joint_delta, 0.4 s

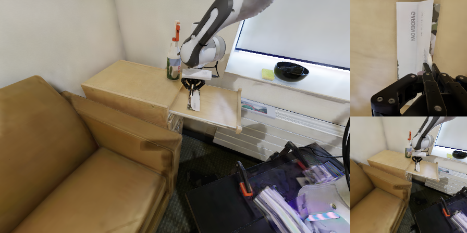R joints 7 49 -2 -98 -1 147 35, 660 68 19, 1 -1 -100, 48 88 0, 9. Camera 64 412 486, 66 -28 -70, -35 -94 4

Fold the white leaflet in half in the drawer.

R512556504570505476518492
